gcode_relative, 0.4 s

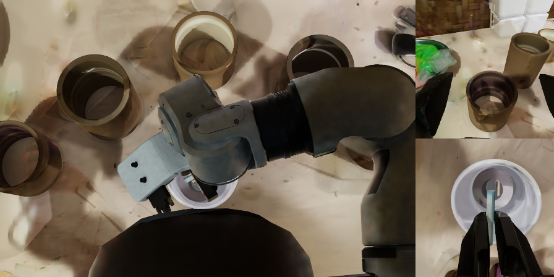R 178 11 96, -22 -2 -97, 88 44 -21, 5. L 157 283 181, 91 -33 -25, -34 -94 2, 82. Camera 112 6 710, 17 -1 -99, -6 -100 0

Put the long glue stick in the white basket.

T1 G91 G1 X-1.9 Y3.1 Z-21.6 A0.0 B0.1 C0.0 S0.0
